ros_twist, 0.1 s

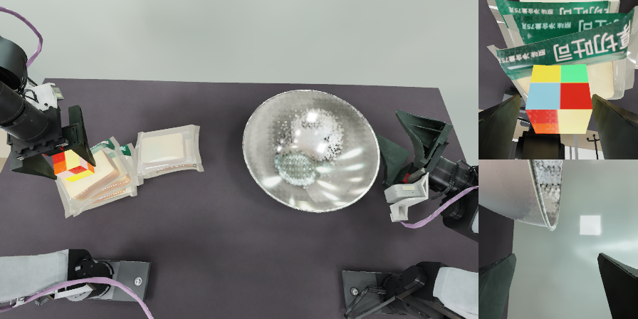R 313 -295 132, 61 79 -6, 4 5 100, 86. L 215 362 129, -3 0 -100, 40 -92 -1, 75. Camera 55 0 561, 39 4 -92, 4 -100 -2

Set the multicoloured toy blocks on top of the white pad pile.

right_twist: {linear: {x: 0.000, y: 0.000, z: 0.000}, angular: {x: 0.00, y: 0.00, z: 0.00}}
right_gripper: {position: 0.087}
left_twist: {linear: {x: 0.002, y: 0.003, z: 0.026}, angular: {x: 0.00, y: 0.00, z: 0.00}}
left_gripper: {position: 0.076}
